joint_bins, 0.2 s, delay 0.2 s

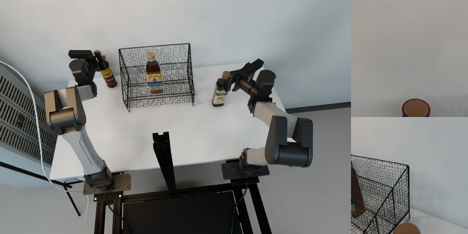R joints -12 75 32 37 -45 -2, 378 -263 217, 84 53 -8, 53 -85 -4, 64. L joints 8 117 69 50 16 -1, 590 333 206, 99 -15 4, -15 -99 0, 55. Camera -178 1 893, 49 -3 -87, -10 -100 -2

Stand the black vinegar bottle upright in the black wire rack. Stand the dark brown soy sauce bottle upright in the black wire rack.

128 128 128 128 128 128 222 128 127 128 127 127 128 189
